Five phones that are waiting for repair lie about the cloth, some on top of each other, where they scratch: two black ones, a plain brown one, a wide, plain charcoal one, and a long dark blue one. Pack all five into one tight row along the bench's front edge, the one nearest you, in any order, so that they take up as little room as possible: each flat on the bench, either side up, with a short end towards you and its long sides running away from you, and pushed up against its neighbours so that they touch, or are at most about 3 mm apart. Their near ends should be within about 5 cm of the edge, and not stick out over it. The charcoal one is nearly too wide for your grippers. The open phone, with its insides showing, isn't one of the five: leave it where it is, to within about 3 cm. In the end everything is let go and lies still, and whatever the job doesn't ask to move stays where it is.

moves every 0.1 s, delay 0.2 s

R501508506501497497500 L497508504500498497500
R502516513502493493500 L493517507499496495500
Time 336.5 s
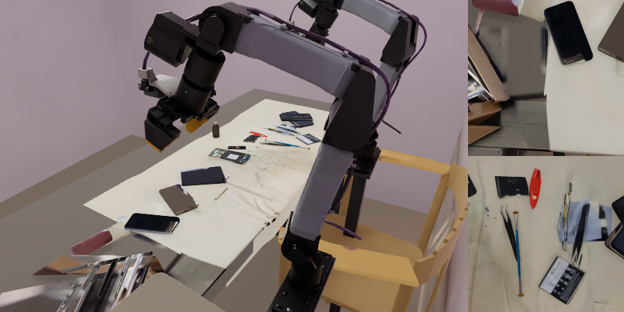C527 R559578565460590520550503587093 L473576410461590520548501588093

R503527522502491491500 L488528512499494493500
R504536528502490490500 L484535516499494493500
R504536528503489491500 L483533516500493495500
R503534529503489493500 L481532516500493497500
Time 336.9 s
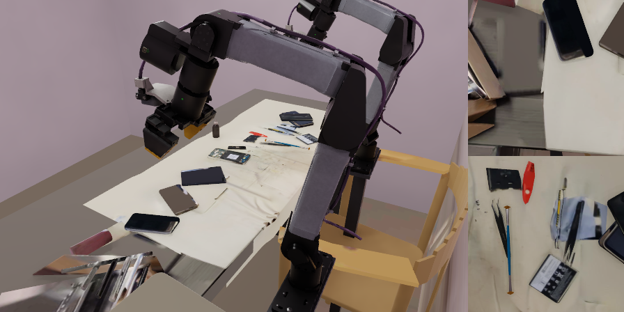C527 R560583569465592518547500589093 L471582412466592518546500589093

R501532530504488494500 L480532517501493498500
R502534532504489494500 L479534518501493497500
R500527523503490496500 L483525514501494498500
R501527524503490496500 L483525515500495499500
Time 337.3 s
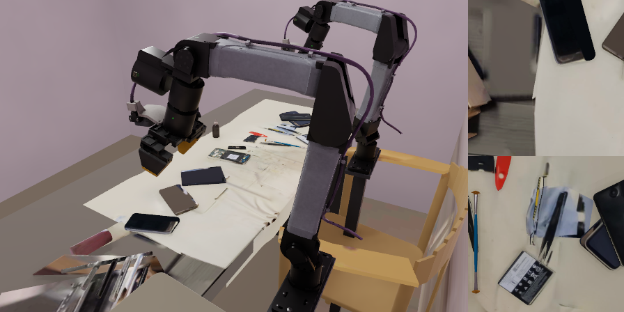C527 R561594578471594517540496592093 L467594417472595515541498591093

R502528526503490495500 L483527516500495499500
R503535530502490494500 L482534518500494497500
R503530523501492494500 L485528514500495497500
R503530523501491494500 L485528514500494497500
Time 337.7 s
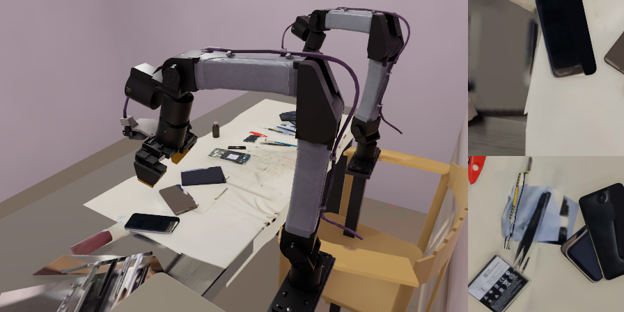C527 R562602586474595517532492594093 L463603421474596513538497593093

R504529524501490494500 L484528515500494498500
R506535529501490494500 L483535518499494497500
R506531522500492494500 L488530514499495497500
R505531521500491494500 L488530514499495497500
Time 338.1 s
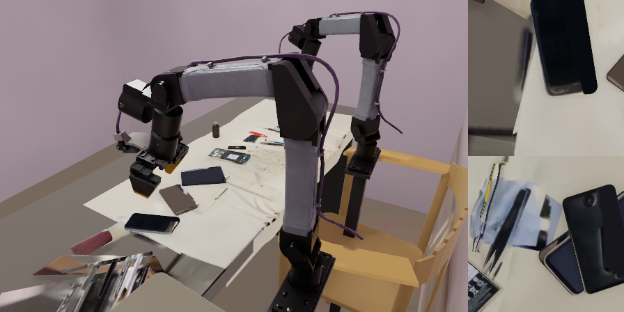C527 R563611593478596516525490596093 L458612425477597512533496594093

R505531522501491494500 L486529515499495497500
R506537527500490493500 L484536517499494496500
R506529520500492494500 L488527514499495497500
R506528520500491494500 L487523513499495497500
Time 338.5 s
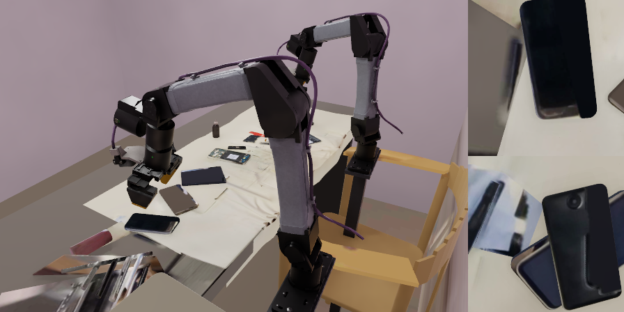C527 R564620601482597515518489598093 L454623429482598510529496595093

R505524519500491494500 L486519513499494498500
R505526520499491493500 L485521514499494497500
R504519516500493495500 L490515511499496498500
R503513514500492495500 L492512509499496497500
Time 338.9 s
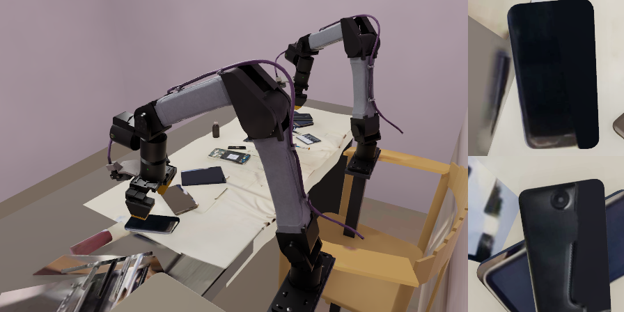C527 R565630606487598512510489599093 L451632432487599507525496597093

R502510513499492495500 L492508509498496497500
R503512512498492494500 L492510509498495496500
R504514509497493494500 L497512506497496495500
R506511505497494495500 L501510504497496495500
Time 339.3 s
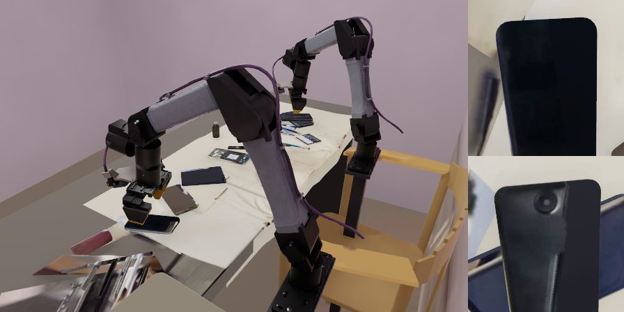C527 R565635611491599512503488599093 L448637435489599506521496598093

R505509505497495496500 L502508503497497495500
R504508504497496496500 L502507502497498495500
R504510503496497496500 L503508501496498495500
R504510502496497496500 L505509500496498494500
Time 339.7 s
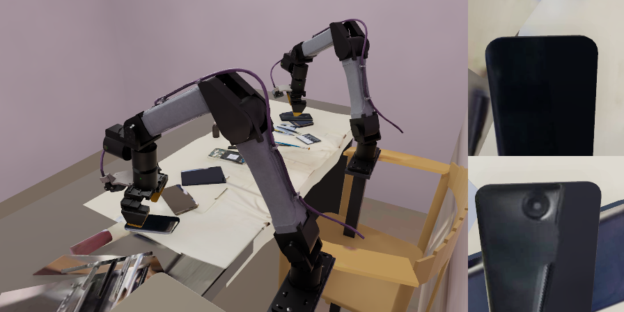C527 R565638613494599510498489599093 L446640436491599505518497598093

R504507500496497496500 L506507500496498494500
R505504499496498497500 L507504500497499495500
R505502498497498497500 L507501499497499496500
R505502497497499498500 L507501499497499496500
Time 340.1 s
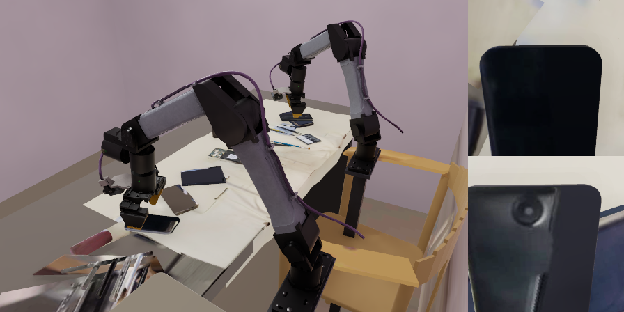C527 R565641614496599510496490599093 L446643437492600504517497598093

R505502497496499497500 L507501499497499496500
R504502497496499498500 L507501499497500496500
R504502496496499498500 L506501499498500496500
R505502495497499498500 L505501499498500497500
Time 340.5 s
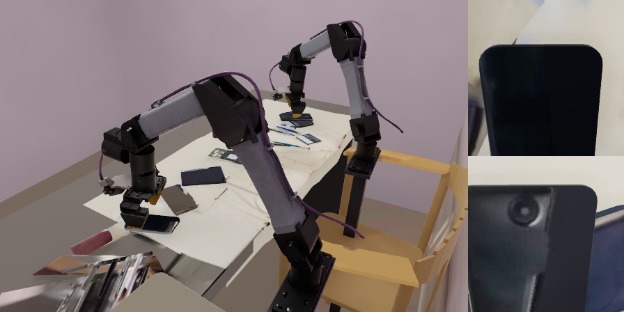C527 R565641615496599510496490599093 L446643437493600503517498599093

R504502495497500498500 L504501498
R502501496 L502501499
R501501498
hold
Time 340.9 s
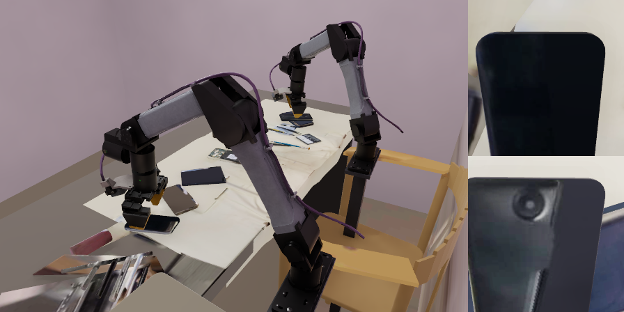C527 R566641614498600507495493600093 L447643437496600501516499599093

hold
hold
R500501500500502500500 L500501498500500500493
R501503499499504500500 L501503496500500500493
R501505499499504500500 L501506496500500499500
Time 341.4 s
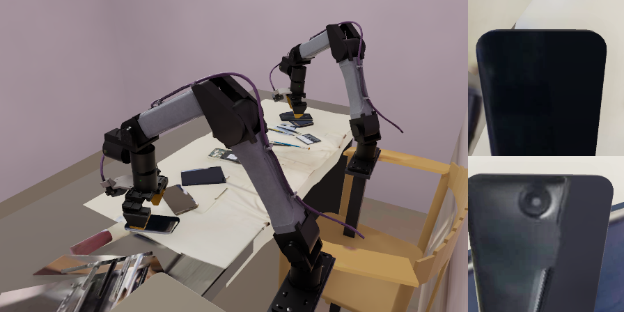C527 R566641613498600506495494600093 L447643437496600501516499599092

R501508499498504500500 L501509496499500498500
R500509499498504499500 L501512496
R500510500498503499500 L501514496499500497500
R500508500498503500500 L500510497
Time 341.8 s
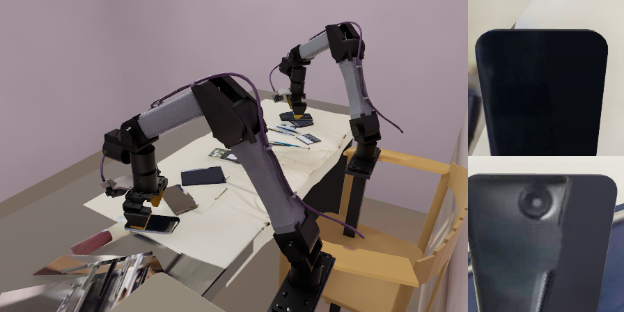C527 R566642613499600505496495600093 L448644437497600501516500599087

R499506501 L499509497
R499505501499503500500 L499508498499500499500
R499505501 L498508498
R499505501 L498508498
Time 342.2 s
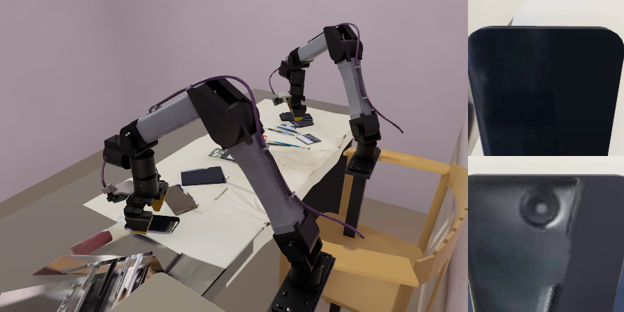C527 R567645613500600503496497600093 L448647436500600499516501599087

R499503501 L497504498
R499502501 L496501499
R499502501 L496501499
L497501499
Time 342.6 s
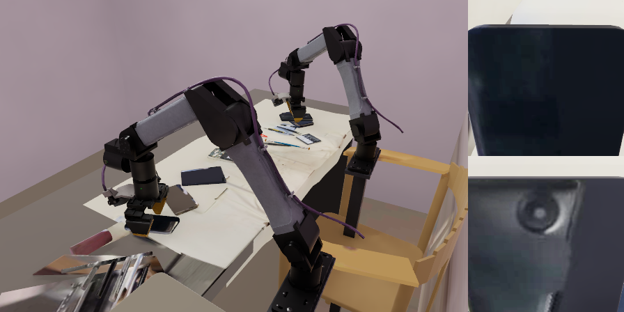C527 R567646613501600502497498600093 L449649436501600498516502599087

L496501499
L497501499
L497501500
hold
hold
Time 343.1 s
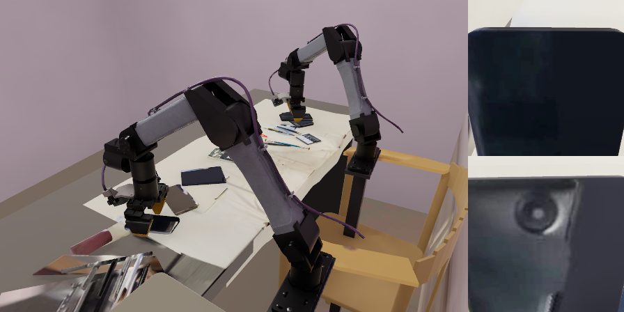C527 R567646613501600502498498600093 L448649436501600498516501599087

hold
hold
L502501499
L502501498
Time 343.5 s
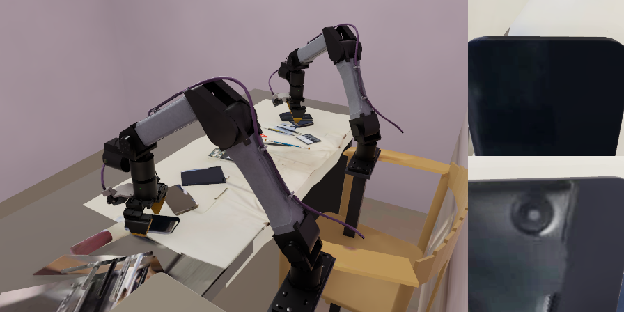C527 R566646613501600502499498600093 L448649436500600499516501599087

L502501498
L502501499
R501501498 L502501499
R501501498499499500460 L502500499500501499460
R500501498499499500460 L502500499500501499460
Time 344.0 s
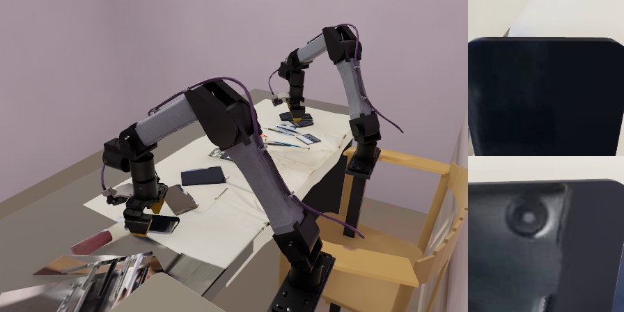C527 R566646614500600503499497600093 L448649436500600499516501599087

R500501498499499500475 L501500499500501499477
R500500498499499500480 L501500500500500499480
R500500498499499500480 L501500500500500499480
R500500498499499500480 L501500500500500499480
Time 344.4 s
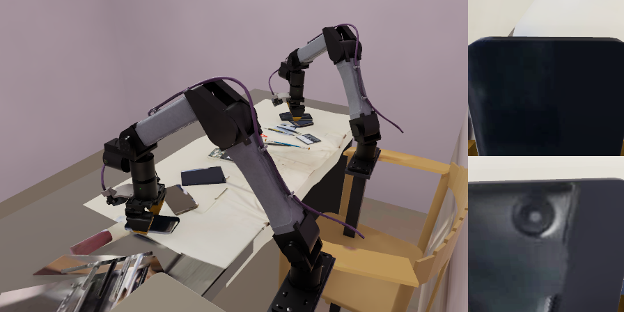C527 R566646614500600503499497600070 L448649436499600498517502599066

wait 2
R500496498 L501496500
R500492498 L501492500
R500481498 L502476500
R500471498 L502460499
R500471499 L500462500
R499475502 L498468502
R499480501 L499477501
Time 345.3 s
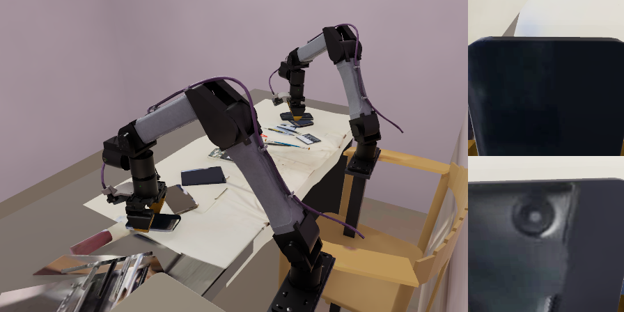C527 R567645613501600501499499600070 L448646435502600497517503598066

R499482501 L499479501
R499482503 L497479502503500503490
R498482504503500501490 L495479503503500504490
R498483504503500501490 L495480503503500504490
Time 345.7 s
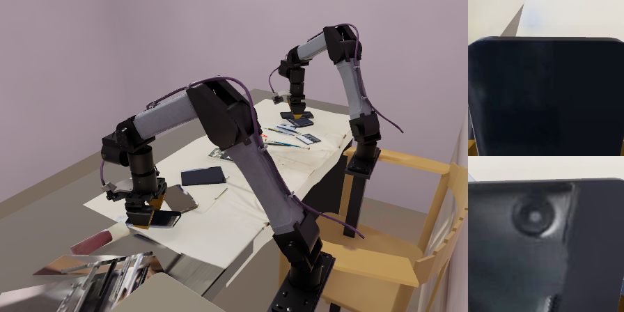C527 R567644612502600499499501600070 L449644435504600496517504598066

R499486503503500501490 L495482504503500504490
R500489501 L497487503502500503490
R500491501 L499495502
R500494501
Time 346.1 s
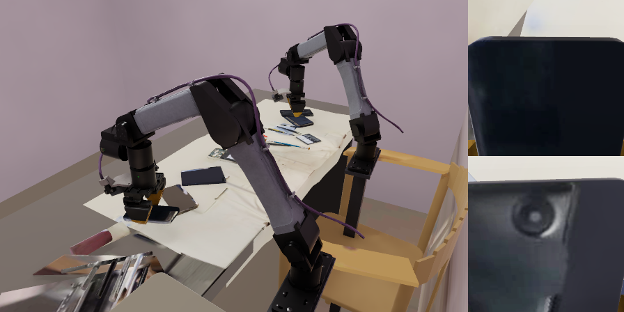C527 R567641613501600500499500600070 L448640435501600497517502598066

R500498501 L501503500
L501503500
L501503500
L501503500
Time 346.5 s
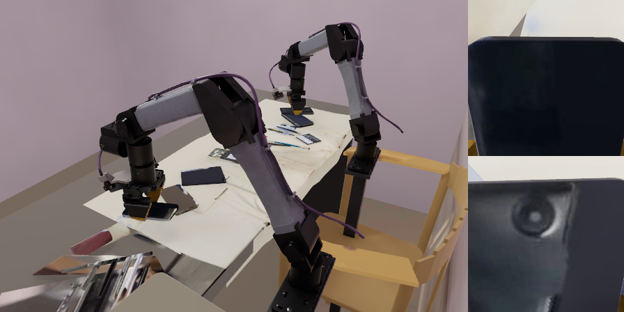C527 R567639613500600501499499600070 L448639436500600498517502599066

L501503500
L501503500
L501503500
L501503500
L501503500
R497501492500503500490 L506503502501502499490
R494501483500505501490 L510503504501504500490
R491501469500507501490 L516502506501506500490
R487502459500509502490 L517498510502507502490
R484503462500508502490 L514493514504507504490
R483504463500509503490 L515492516504507505490
R483505464500510503490 L516493515504506505490
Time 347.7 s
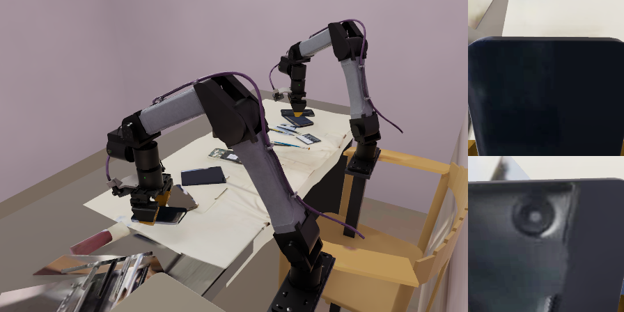C527 R566638603501600501503499600070 L454641435504600497521502598066

R483506459500510503490 L519495515504506505490
R485505470500508503490 L512496513504504504490
R485505470500508503490 L513496513504504504490
R485506468499509503490 L515496515504503504490
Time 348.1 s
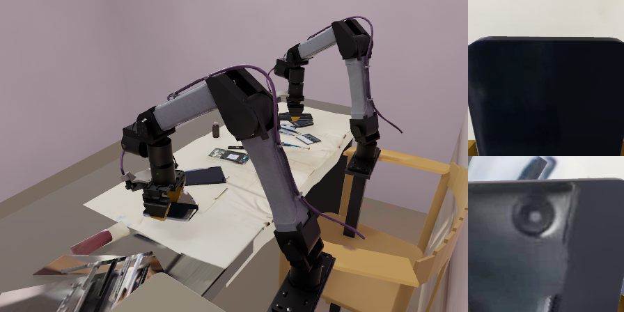C527 R562638591500600501507499600070 L461640438503600498527501596066

R484507458498510503490 L522497515503504504490
R486506468498508503490 L516496514503503504490
R486505468499509503490 L515496514504502504490
R486505466499510503490 L515497514504501504490
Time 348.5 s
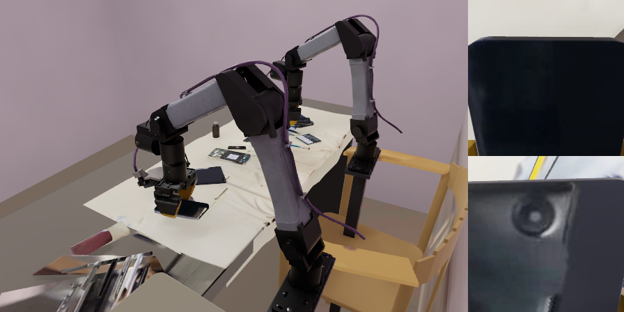C527 R558638581500600501512499599070 L468640441502600499532500595066

R485506458498510503490 L521497515504502504490
R488506467498507503490 L515497514503502503490
R488506469498509503490 L515496514504501503490
R487507466498510503490 L516497514504501503490
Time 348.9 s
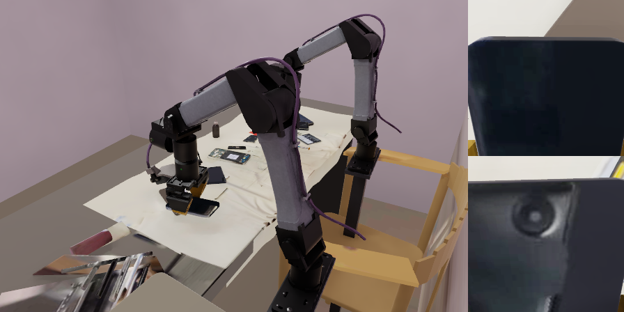C527 R554637570498600501516499599070 L474640444501600500537499593066

R485507458498510502490 L523498515504502503490
R488506467498508502490 L517497513504501503490
R489506468498509502490 L516497514504501503490
R489506465498510502490 L516497514504501504490
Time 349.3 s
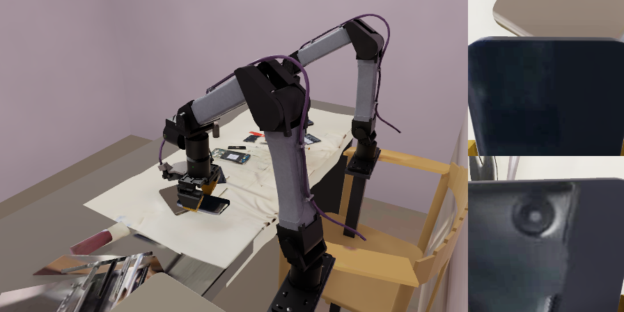C527 R551637559497600501520500598070 L481639446501600501540499591066

R487507458498511502490 L522498516504502504490
R489506467498508502490 L516498513503501503490
R490506469498510502490 L514498512503501503490
R489506466498511502490 L514499512503500503490
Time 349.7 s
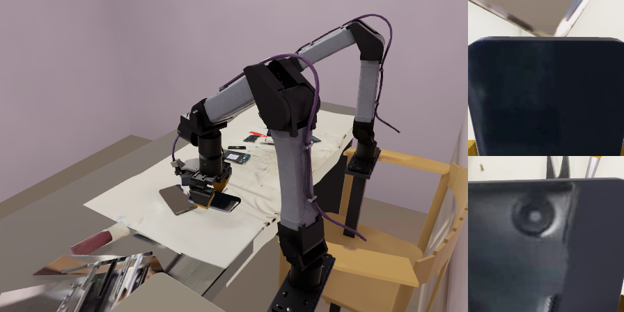C527 R547637548496600500524501597070 L488639450500600503544498590066

R488507458498511502490 L519499513503501503490
R490507468498508501490 L515498512503501503490
R491507470498510501490 L513499511504501504490
R489506467498511501490 L512500510504501504490
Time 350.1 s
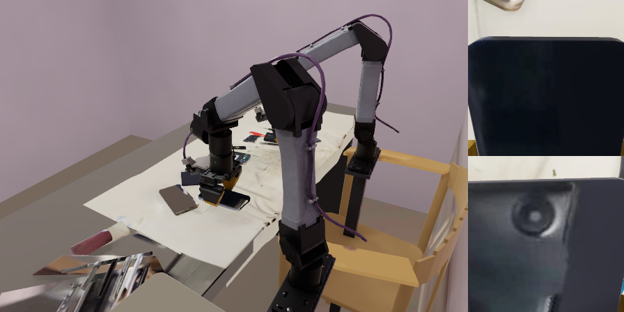C527 R544637537495600499528502596070 L495639452500600503547497588066

R486506459498511501490 L516501512503502504490
R488506469498508501490 L510499511503501504490
R485506471499510501490 L509501510503501503490
R482506468499511502490 L508502509503501504490
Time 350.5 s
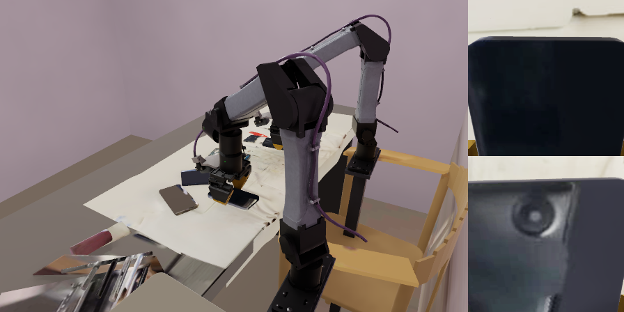C527 R542637526495600498533504594070 L501640454500600504551497586066

R479506460499511502490 L512504510503502504490
R479509455498510501490 L513506511502503503490
R478510456498512501490 L510508511501503503490
R480511465499512501490 L505508510501502503490
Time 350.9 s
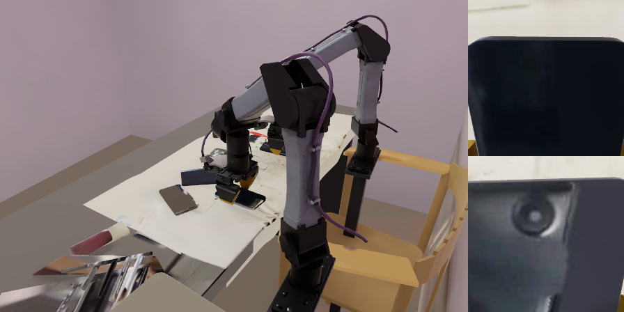C527 R539636515493600497538505592070 L505641455500600504554497584066

R482514468499512500490 L502512507499500502490
R484517472500512499490 L500515505497499502490
R485519475500511499490 L499518503496498501490
R487522481501509498490 L499518503496499501490
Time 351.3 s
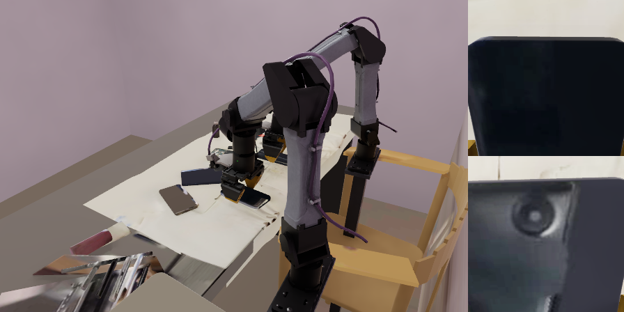C527 R535637503493600496544507589070 L508641458500600505557496582066

R489523488502507497490 L498515503497499501490
R490522492502506497490 L497512504
R492521493502505497490 L497511504
R493519494503503498490 L496511504498499502490
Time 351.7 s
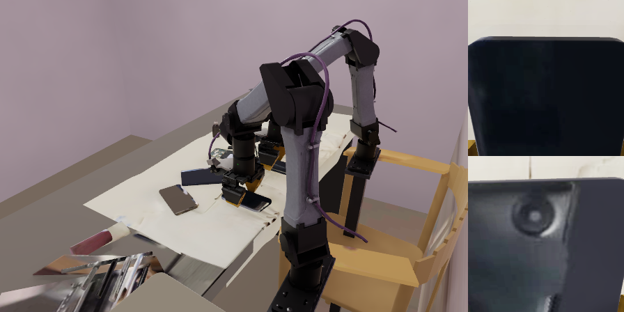C527 R533641498495600496550506586070 L509644457501600502557498582066

R493519495503502498490 L497513504497499502490
R494518497503502498490 L497513504497499502490
R494519498503502498490 L497512504497499502490
R495519498503502498490 L496511505
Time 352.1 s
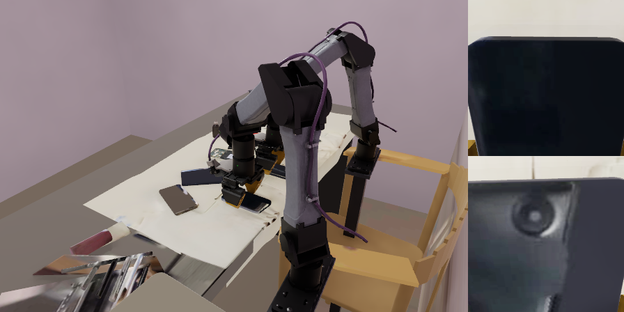C527 R533644497498600497552504586070 L509646457502600501557498582066

R495517498502502498490 L496509506
R495515498 L495508506
R495513497 L495507506
R495512498 L495506506
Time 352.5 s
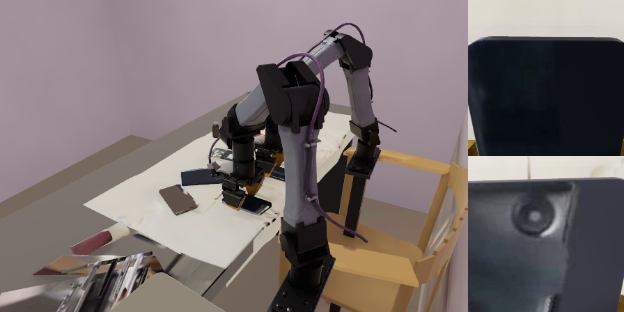C527 R533646497500600497552502585070 L509647457502600499557499582066

R495513498 L495506506
R495513498 L496506506
R496511498 L496505506
R498506499 L496502505
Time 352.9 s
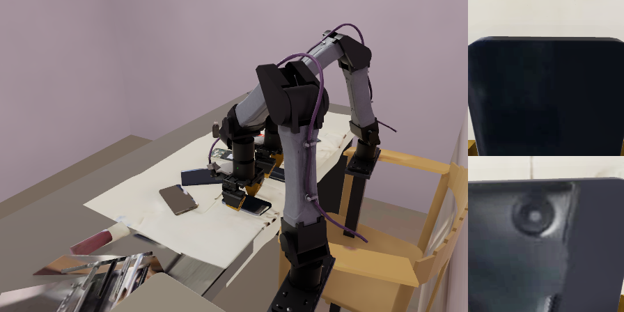C527 R532647497500600498553502585070 L509648457502600499557500582066

R498501499 L497500503
L498500501
hold
hold
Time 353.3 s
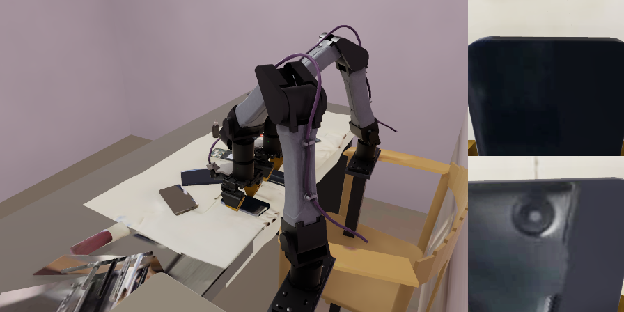C527 R531649496500600499553501585070 L508649459500600499557501582066

hold
hold
R501492500500499502514 L500497500501500500514
R501483500499499505509 L500493500502500500509
R504473511498502507507 L500488500503500501506
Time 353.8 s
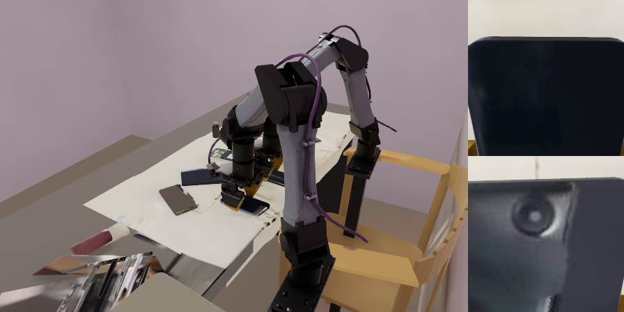C527 R531649496500600499554501584070 L508649459500600499556501583066

R507464522497504509500 L500484500505500501500
R510466526498504508500 L500482499506500502500
R515479536499505504500 L497479500506501502500
R520492542501504499500 L495479498506502502500
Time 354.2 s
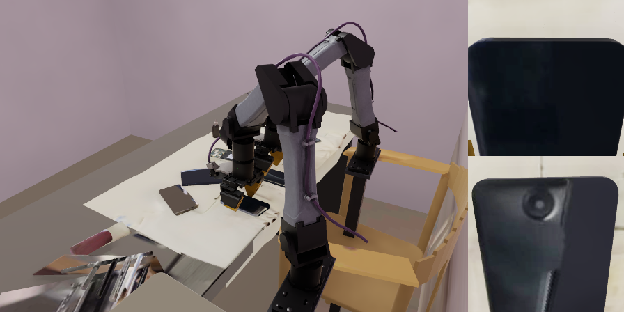C527 R530642498492600497555507584079 L508648459499600500556500583074

R525499548501504496500 L494480497505503502500
R522498537501502497500 L495482497504504502500
R522497535501501498500 L490483498503505502500
R524497537501500498500 L486483499502506501500
